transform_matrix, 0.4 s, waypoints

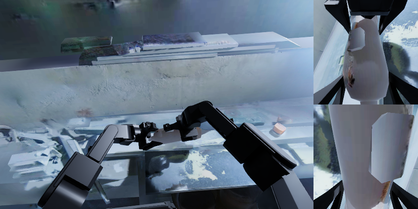R 573 -175 126, 33 11 -94, 94 8 34, 69. L 564 -60 128, 23 -84 -49, -94 -6 -33, 63. Camera 20 -23 782, 76 -5 -65, -10 -99 -4
right matrix: -0.107 0.938 0.328 0.573 0.991 0.075 0.107 -0.175 0.076 0.337 -0.938 0.126; gripper: 0.069
left matrix: -0.244 -0.943 0.226 0.564 -0.533 -0.064 -0.844 -0.060 0.810 -0.326 -0.487 0.128; gripper: 0.063

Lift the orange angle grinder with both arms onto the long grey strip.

right matrix: -0.065 0.929 0.364 0.607 0.993 0.026 0.111 -0.150 0.094 0.368 -0.925 0.128; gripper: 0.028
left matrix: -0.274 -0.942 0.195 0.604 -0.520 -0.025 -0.854 -0.035 0.809 -0.335 -0.483 0.125; gripper: 0.022
